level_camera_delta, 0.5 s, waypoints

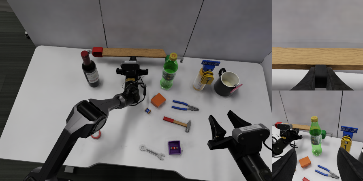R 243 584 214, -25 27 93, 97 5 24, 52. L -14 848 599, 5 17 98, 100 -2 -4, 14. Camera 938, 0 89 46, 100 0 0

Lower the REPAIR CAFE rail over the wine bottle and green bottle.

R432541604508486549527 L490333495510503457486
